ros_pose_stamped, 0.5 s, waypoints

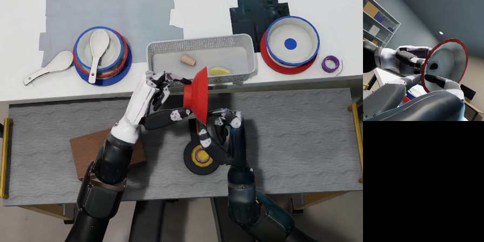R 421 -25 176, 43 84 34, 64 -55 54, 3, tips -3 101 165, -3 133 174, -13 98 123, -34 102 116, -48 104 110. L 449 2 211, -7 -100 -2, 76 -7 65, 47, tips 2 114 134, 1 186 137, 10 127 91, 27 127 89, 49 130 87. Camera 172 20 1004, 28 -1 -96, -4 -100 0
right_pose: {position: {x: 0.4214, y: -0.0247, z: 0.1760}, orientation: {x: -0.378, y: -0.433, z: -0.794, w: 0.199}}
right_gripper: {position: 0.0031}
right_thumb: {thumb_x: -0.0028, thumb_y: 0.1010, thumb_z: 0.1652}
right_index: {index_x: -0.0034, index_y: 0.1326, index_z: 0.1744}
right_middle: {middle_x: -0.0133, middle_y: 0.0979, middle_z: 0.1231}
right_ring: {ring_x: -0.0336, ring_y: 0.1015, ring_z: 0.1161}
right_little: {little_x: -0.0480, little_y: 0.1036, little_z: 0.1099}
left_pose: {position: {x: 0.4493, y: 0.0024, z: 0.2110}, orientation: {x: 0.657, y: 0.276, z: -0.318, w: 0.625}}
left_gripper: {position: 0.0469}
left_thumb: {thumb_x: 0.0018, thumb_y: 0.1143, thumb_z: 0.1344}
left_index: {index_x: 0.0011, index_y: 0.1856, index_z: 0.1373}
left_middle: {middle_x: 0.0097, middle_y: 0.1270, middle_z: 0.0907}
left_ring: {ring_x: 0.0273, ring_y: 0.1272, ring_z: 0.0892}
left_little: {little_x: 0.0488, little_y: 0.1300, little_z: 0.0870}

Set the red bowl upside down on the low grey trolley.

right_pose: {position: {x: 0.4208, y: -0.0254, z: 0.1766}, orientation: {x: -0.377, y: -0.436, z: -0.793, w: 0.197}}
right_gripper: {position: 0.0273}
right_thumb: {thumb_x: -0.0030, thumb_y: 0.0949, thumb_z: 0.1676}
right_index: {index_x: -0.0037, index_y: 0.1406, index_z: 0.1769}
left_pose: {position: {x: 0.4485, y: 0.0015, z: 0.2113}, orientation: {x: 0.657, y: 0.279, z: -0.319, w: 0.624}}
left_gripper: {position: 0.0000}
